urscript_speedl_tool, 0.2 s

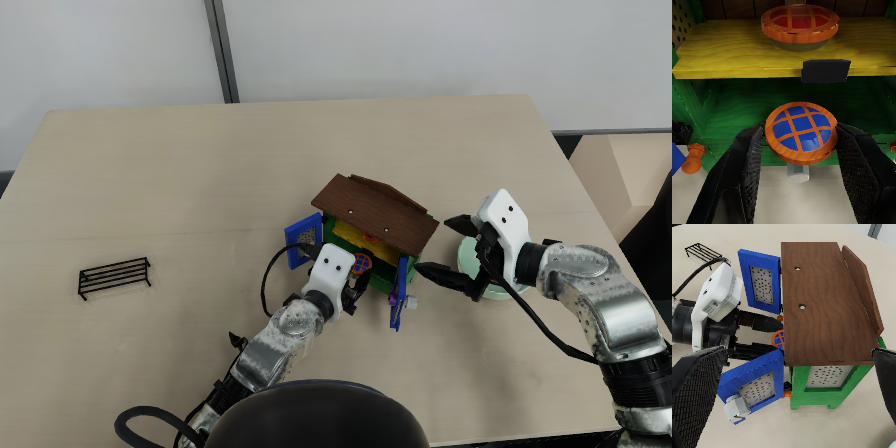R 142 458 335, -75 40 53, 58 0 82, 81. L 48 584 387, 53 27 80, 84 0 -55, 39. Camera 671, 2 78 63, 100 -2 0

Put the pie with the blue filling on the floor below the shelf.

speedl(in_tool([0.000, 0.000, 0.000, 0.00, 0.00, 0.00]), a=5) # right
rq_move(0) # right
speedl(in_tool([0.009, 0.002, 0.033, 0.00, 0.00, 0.00]), a=5) # left
rq_move(255) # left
